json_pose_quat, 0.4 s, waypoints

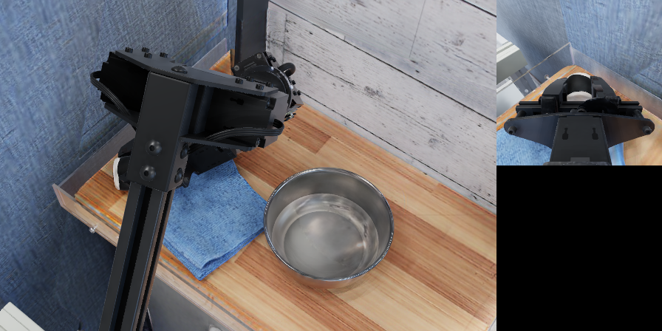R 242 211 26, -69 56 -45, 67 73 -13, 24. Camera 5 -126 612, 44 35 -83, 63 -78 0
{"arm": {"position": [0.242, 0.211, 0.026], "rotation": [0.503, -0.341, -0.781, -0.139], "gripper": 0.024}}

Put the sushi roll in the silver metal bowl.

{"arm": {"position": [0.261, 0.154, 0.074], "rotation": [0.328, -0.336, -0.878, -0.090], "gripper": 0.012}}
